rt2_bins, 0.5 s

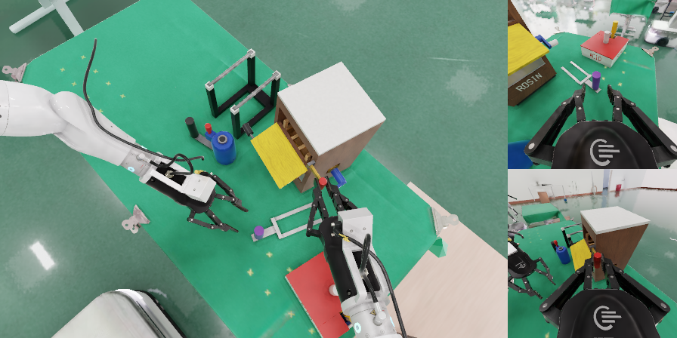R 547 -52 249, 53 77 -34, 82 -57 0, 17. L 395 38 94, 30 -79 -54, -93 -36 0, 50. Camera 307 -105 895, 24 25 -94, 72 -69 0

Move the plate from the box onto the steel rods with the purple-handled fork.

0 128 128 128 128 128 128 255 134 110 116 128 128 128 127
